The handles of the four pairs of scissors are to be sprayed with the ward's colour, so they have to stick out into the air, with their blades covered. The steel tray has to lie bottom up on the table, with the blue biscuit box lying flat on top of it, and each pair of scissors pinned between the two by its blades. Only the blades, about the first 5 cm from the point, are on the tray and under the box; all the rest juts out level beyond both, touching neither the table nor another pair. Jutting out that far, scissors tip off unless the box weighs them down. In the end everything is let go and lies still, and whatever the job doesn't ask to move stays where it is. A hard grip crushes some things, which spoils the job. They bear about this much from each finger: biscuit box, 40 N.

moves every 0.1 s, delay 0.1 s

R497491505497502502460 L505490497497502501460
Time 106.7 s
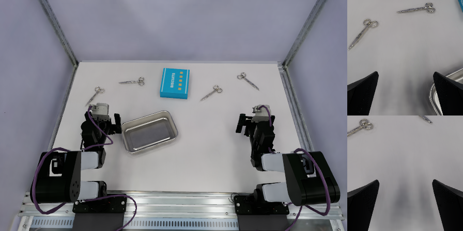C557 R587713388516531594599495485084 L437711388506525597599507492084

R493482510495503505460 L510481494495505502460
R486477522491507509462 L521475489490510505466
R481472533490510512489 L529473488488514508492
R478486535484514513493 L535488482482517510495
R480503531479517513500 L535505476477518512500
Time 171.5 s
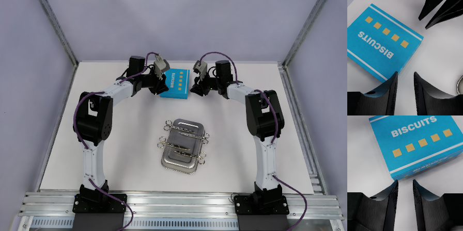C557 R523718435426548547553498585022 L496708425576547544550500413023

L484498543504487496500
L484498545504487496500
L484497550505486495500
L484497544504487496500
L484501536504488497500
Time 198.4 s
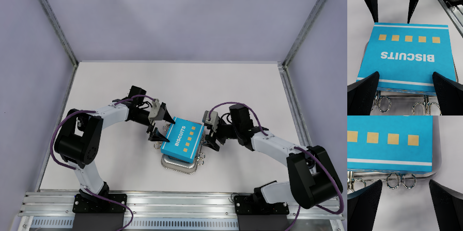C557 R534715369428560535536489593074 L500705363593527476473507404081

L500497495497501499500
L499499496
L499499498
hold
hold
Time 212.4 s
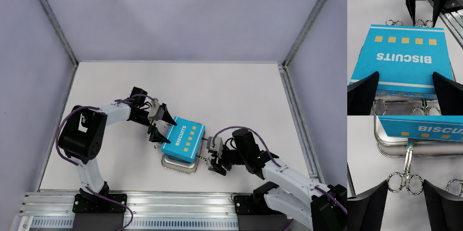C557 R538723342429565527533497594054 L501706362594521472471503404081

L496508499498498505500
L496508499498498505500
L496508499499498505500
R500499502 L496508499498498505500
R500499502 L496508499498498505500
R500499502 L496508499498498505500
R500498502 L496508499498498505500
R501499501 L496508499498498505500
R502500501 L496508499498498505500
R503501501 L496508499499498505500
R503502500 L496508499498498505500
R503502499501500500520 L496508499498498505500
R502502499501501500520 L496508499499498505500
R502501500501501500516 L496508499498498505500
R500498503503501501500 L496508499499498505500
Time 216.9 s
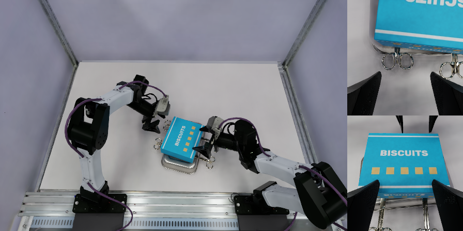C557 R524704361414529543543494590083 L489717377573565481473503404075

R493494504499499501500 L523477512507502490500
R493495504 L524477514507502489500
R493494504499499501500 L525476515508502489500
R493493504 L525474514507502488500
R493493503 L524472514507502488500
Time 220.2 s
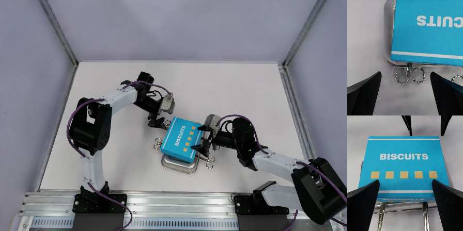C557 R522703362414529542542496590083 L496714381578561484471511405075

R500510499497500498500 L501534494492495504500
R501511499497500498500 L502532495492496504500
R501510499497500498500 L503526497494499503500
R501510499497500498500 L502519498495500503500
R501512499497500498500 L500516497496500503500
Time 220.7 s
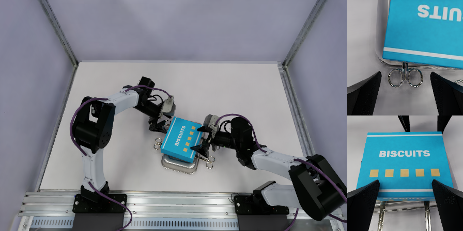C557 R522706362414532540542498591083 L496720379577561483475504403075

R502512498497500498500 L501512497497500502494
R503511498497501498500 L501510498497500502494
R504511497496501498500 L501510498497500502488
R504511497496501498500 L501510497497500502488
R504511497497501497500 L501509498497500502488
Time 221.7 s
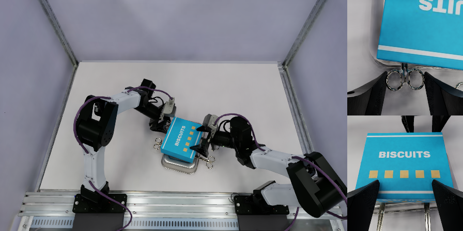C557 R521706362414532540541499591083 L496724378576562481475501403054

R503509497497501498500 L500500500500500500494
R503509497497501498500 L500500500500500500504
R503509497497501498500 L495498502
R503509497497501498500 L490496503
R503508496497501498500 L483496504
R502508496497500498500 L477496505
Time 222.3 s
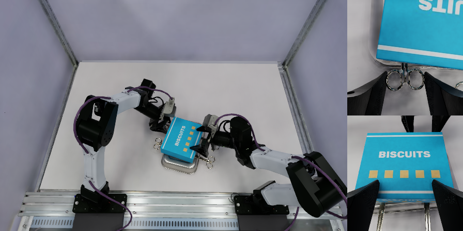C557 R521706362414531540541498591083 L495724378576562480475500403054

R503508496497500498500 L480496505
R503507497497501498500 L480496507
R502507497497500498500 L483497506
R502507497497500498500 L483497506
R502506497497500498500 L484497506
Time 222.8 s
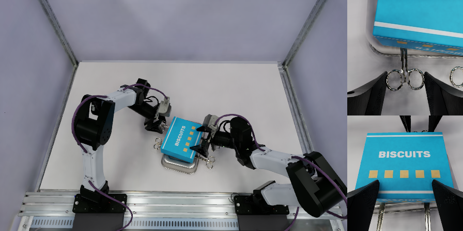C557 R521706362414531540541498591083 L490724378575563480475499403055

R502506497497500498500 L486497506
R502507497497500498500 L487497508
R502507497497500498500 L486497510502500499500
R502507497497500498500 L487498511503500499500
R502507497497500498500 L488497509503500499500
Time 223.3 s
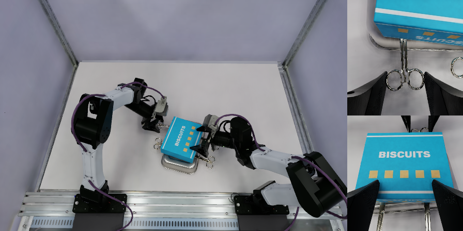C557 R521706362414531540541498591083 L487724380575563479474499403055

R502507497497500498500 L490497507503500499500
R502507497497500498500 L493497506
R502507497497500498500 L494497506
R502507497497500498500 L494497506
R502507497497500498500 L494497506
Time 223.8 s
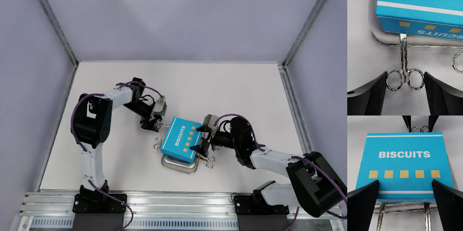C557 R521706362414531540541498591083 L486724380575563480474500403054

R502507497497500498500 L494497506
R502507497497500498500 L496497505
R502507497497500498500 L499498502
R502507497497500498500 L503498499
R502507497497500498500 L504499498
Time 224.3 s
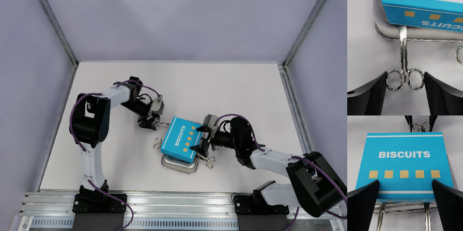C557 R521706362414531540541498591083 L483724382575563482475502403055

R502507497497500498500 L503499498
R502507497497500498500 L502499499
R502507497497500498500 L502499499
R502507497497500498500 L502499499
R502507497497500498500 L502499499
R502507497497500498500 L502499499
R502507497497500498500 L501499499
R502507497497500498500 L501499499499500499520
R502507497497500498500 L501499499499500499520
R502507497497500498500 L501499499499500499516
R502507497497500498500
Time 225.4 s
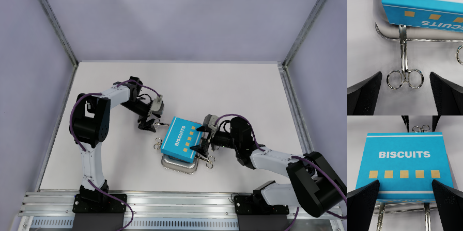C557 R521706362414531540541498591083 L483724382575563482475502403073

R502507497497500498500
R502507497497500498500
R502507496497500498500
R502507497497500498500
R502507497497500498500
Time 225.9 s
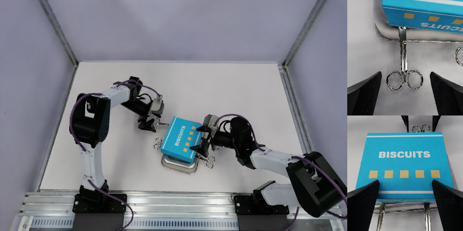C557 R521706362414531540541498591083 L484723382576562482475502403074

R502507497497500498500 L500492502503500499500
R502507497497500498500 L501483504506500498500
R502507497497500498500 L501476506508500498500
R502507497497500498500 L502469507510500497500
R502507497497500498500 L497468497510500498500
R502507497497500498500 L493470487509499498500
R502507497497500498500 L487479472506499499500
R502507497497500498500 L482488460503499499500
R502507497497500498500 L485494468
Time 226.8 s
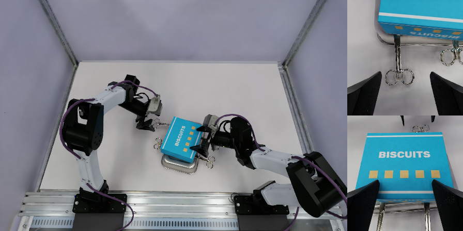C557 R521706362414531540541498591083 L482715377577562485475508404074

R502507497497500498500 L486496468504499499500
R502507497497500498500 L487496467505499499500
R502507497497500498500 L487497464505499499500
R502507497497500498500 L500496471506498498500
R502507497497500498500 L513497478507497498500
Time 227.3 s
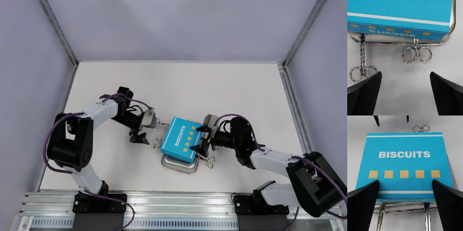C557 R521706362414531540541498591083 L478714362577562485475508403074

R502507497497500498500 L524501489505497498500
R502507497497500498500 L531502497504497498500
R502507497497500498500 L524514502500496500500
R502507497497500498500 L514528498495495503500
R502507497497500498500 L504529497494496505500
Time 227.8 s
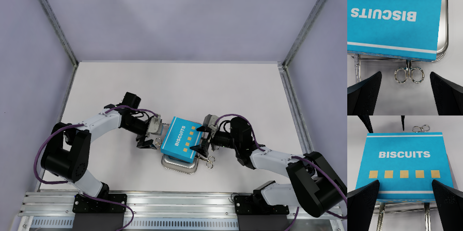C557 R521706362414531540541498591083 L486714357579560487476512404074

R502507497497500498500 L500527496494496505500
R502507497497500498500 L498520498496497505500
R502507497497500498500 L497516499498498504500
R502507497497500498500 L496516497498498504500
R502507497497500498500 L496512498499498504494
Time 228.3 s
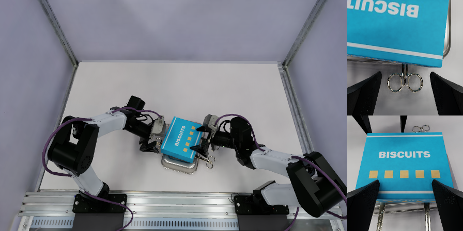C557 R521706362414531540541498591083 L488721356578560483477503403074

R502507497497500498500 L496509499500498503494
R502507497497500498500 L496508499500499503488
R502507497497500498500 L496508499501499503488
R502507497497500498500 L496508499501499503488
R502507497497500498500 L496507499501499503488
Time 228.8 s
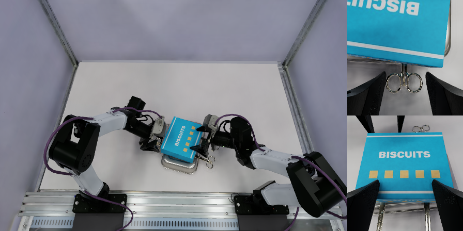C557 R521706362414531540541498591083 L488721356578560483477502403058

R502507497497500498500 L496507499501499503488
R502507497497500498500 L496507498500499503489
R502507497497500498500 L496507498500499503494
R502507497497500498500 L496506498500499503494
R501507497497500498500 L496506498500499503494
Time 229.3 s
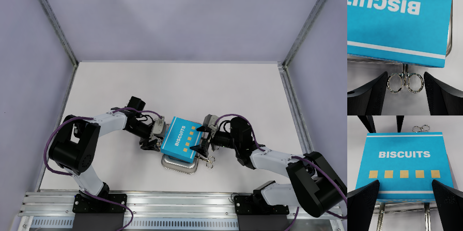C557 R521706362414531540541498591083 L488722356578560484478502403054

R501507497497500498500 L496506498500499503504
R502507497497500498500 L492505499500499503500
R502507497497500498500 L489503499500499503500
R502507497497500498500 L483503500499499503500
R502507497497500498500 L479503500499500503500
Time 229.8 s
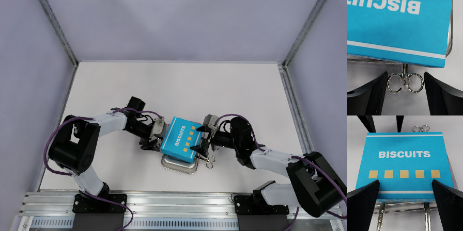C557 R521706362414531540541498591083 L488722356578560484478503403054

R502507497497500498500 L480503500499500503500
R502507497497500498500 L479503500499500503500
R502507497497500498500 L482503500499500503500
R502507497497500498500 L483502500
R502507497497500498500 L483502501
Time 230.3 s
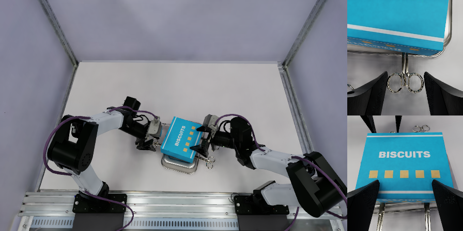C557 R521706362414531540541498591083 L483722357578561484478503403054

R501507497497500498500 L484502502
R501507497497500498500 L484502504
R501506497497500498500 L486502505
R502506498497500498500 L488502505
R502506498497500498500 L489501505501500503500
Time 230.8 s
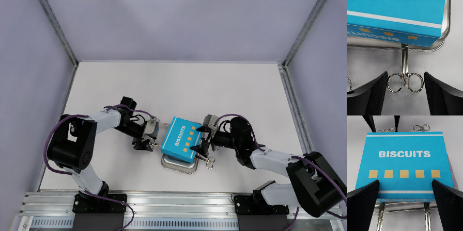C557 R521706362414531540541498591083 L480723357578560484478502403054

R502506498497501498500 L490501504501499503500
R501506497497500498500 L490501504501499504500
R502506497497500498500 L490501504500499504500
R502506498497501498500 L490501504500499504500
R502506498497501498500 L491501504500499503500
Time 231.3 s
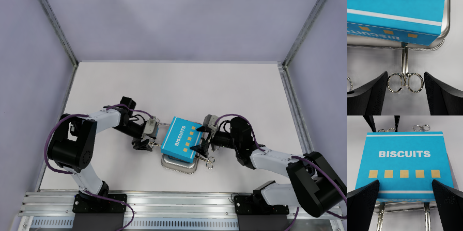C557 R521706362414531540541498591083 L479723357578560483478502403054

R502506498497500498500 L495500504
R502506498 L499500503
R502506498 L501499503
R501506497 L501499503
R502506497 L501499503
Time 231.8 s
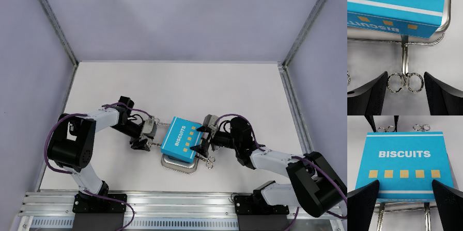C557 R521706362414531540541499591083 L477723357577562483478501402054

R502506498 L501499502
R502506498 L501499502
R501506497
R501506497
R501506497
R502506498
R502506498
R502506498
R501506497
R501506497
R501506497 L501499501501500500520
R502506498 L501500501501500500520
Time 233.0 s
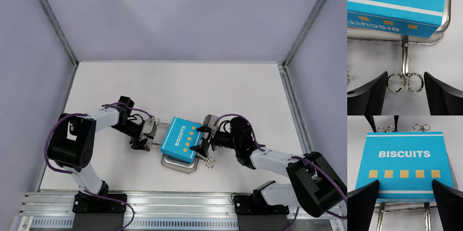C557 R521706362414531540541499591083 L477723357576562483478501402056

R502506498 L502499501501500499516
R502506498 L504498499
R501506497 L504498497
R501506497 L504498497
R501506497 L503498496
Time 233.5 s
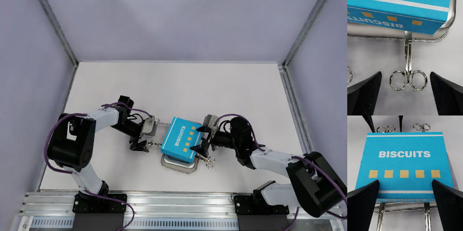C557 R521706362414531540541499591083 L476723358576564485479503402073

R501506498 L503498496
R502506498 L502498497
R501500499500500500500 L503489500503500497500
R500495500501500501500 L503480502507500497500
R500488500504500502500 L504473504510500496500
R500481500506500503500 L504469506512500495500
R500474500508500504500 L497467508508500497500
R499467502511500506500 L490467509503501498500
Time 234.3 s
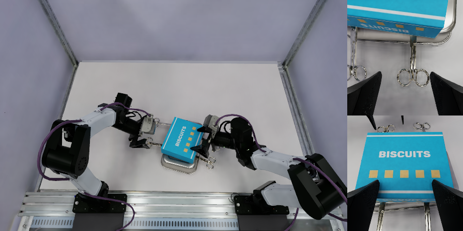C557 R522706361414532540542499591083 L477717360578563491479512403073

R497464504512500507500 L481467516
R495461506514499508500 L473468520
R494461507514499508500 L477480512
R505455508514497505500 L477488507496503500500
R517449509514496502500 L477489506496504500500
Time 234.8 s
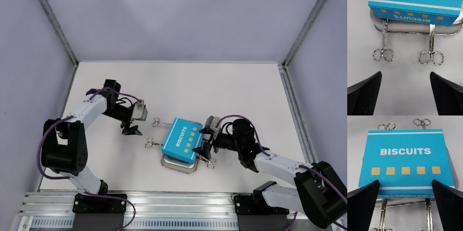C557 R524706360416534542544499590083 L470706371578562496482517403073

R530448509513495501500 L484490504497504499500
R533448510514493502500 L490493499498503499500
R525450508515490503500 L498498491497503499500
R523454506516488506500 L502498490497503499500
R520453506519488508500 L502498493498503499500
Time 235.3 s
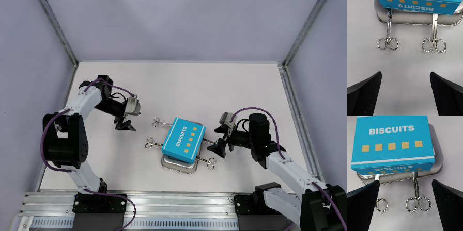C557 R540704360420542542548503588083 L464704374578562495481515403073

R519452509521489510500 L502498494499503499500
R513450512523490509500 L502498496
R508450514525489509500 L502499498
R506451516526490508500
R506454517526492507500
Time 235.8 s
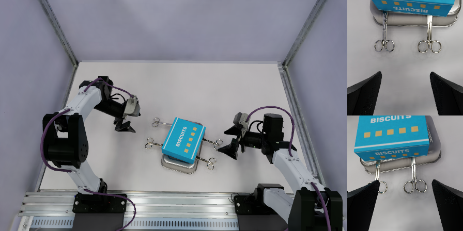C557 R549704358417539540547508588083 L464703372578562492479515403073

R505455518526493506500
R504455518526493505500
R505456519526494505500
R506457520525494505500
R506457520525494504500
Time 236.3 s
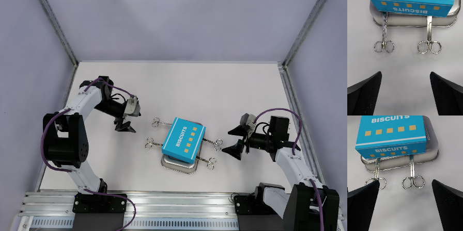C557 R553703358416534541547509588083 L464703372578562492478515403073

R504457520525494503500
R501457519525494502500
R499458519525494502500
R499458520524494502500
R499459520524495502500
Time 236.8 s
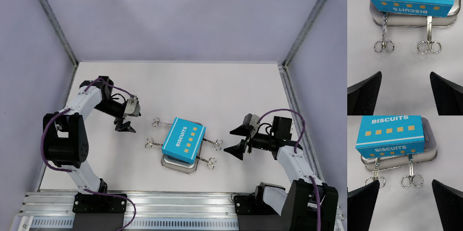C557 R554703358415532541546509588083 L464703372578562492478515403073

R499459520524495501500
R500462520523495501500
R500469517520496500500
R501480512515497500500
R501491508510499499500
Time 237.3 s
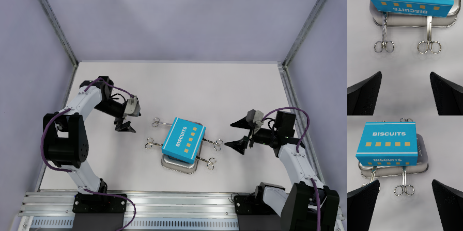C557 R554694361412524542543498590083 L464703372578562492478515403073

R501495506507500499500
R501498505504501499500
R501501502
R500503500
R500505498497501500500
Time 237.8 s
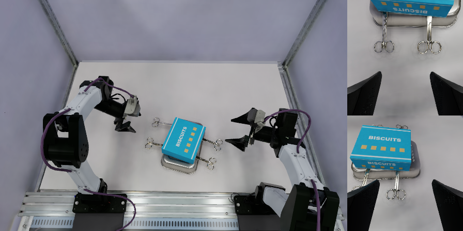C557 R554691364412520543541488590083 L464703372578562492478515403073

R500505498496501500500
R500506498497501500500
R500506498497501500500
R500506498497501500500
R500504498
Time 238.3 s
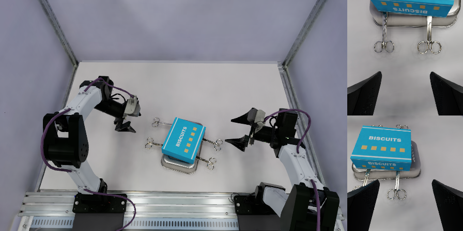C557 R554691363412520543542490590083 L464703372578562492478515403073

R500503500
hold
R501502501
hold
hold
